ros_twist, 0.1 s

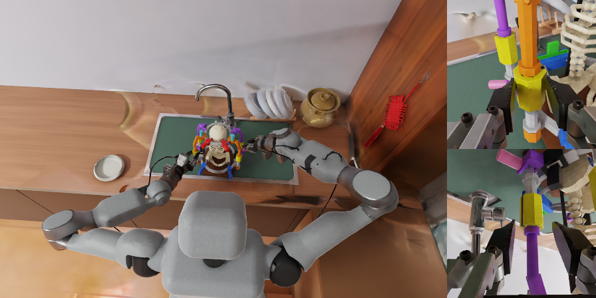R 562 -100 177, 46 54 -70, -76 65 0, 40. L 514 143 146, 87 -36 -34, -39 -92 -1, 28. Camera -163 -35 1227, 55 3 -84, 6 -100 0

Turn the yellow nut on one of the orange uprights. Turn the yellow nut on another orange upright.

right_twist: {linear: {x: 0.000, y: 0.000, z: 0.000}, angular: {x: 0.00, y: 0.00, z: 0.00}}
right_gripper: {position: 0.040}
left_twist: {linear: {x: 0.000, y: 0.000, z: 0.000}, angular: {x: 0.00, y: 0.00, z: 0.00}}
left_gripper: {position: 0.040}
